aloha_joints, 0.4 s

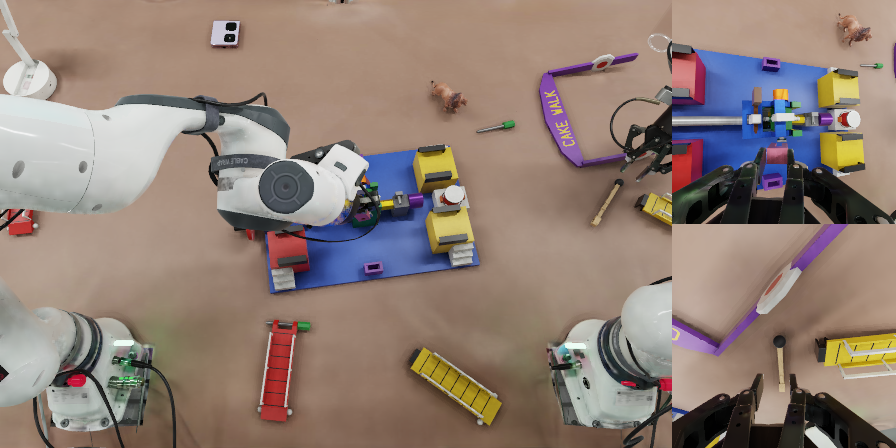R joints -10 18 -13 -126 12 114 7, 393 -653 79, -40 30 -87, -60 -80 0, 32. L joints -44 8 -21 -134 37 162 -107, 259 -18 172, 28 -30 -91, 11 -94 33, 25. Camera -94 15 1027, 35 1 -94, 1 -100 -1
[-0.765, 0.146, -0.367, -2.341, 0.653, 2.833, -1.867, 0.29, -0.171, 0.313, -0.220, -2.200, 0.215, 1.985, 0.121, 0.38]

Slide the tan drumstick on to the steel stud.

[-0.773, 0.130, -0.347, -2.346, 0.661, 2.844, -1.895, 0.00, -0.171, 0.312, -0.220, -2.200, 0.215, 1.985, 0.121, 0.38]
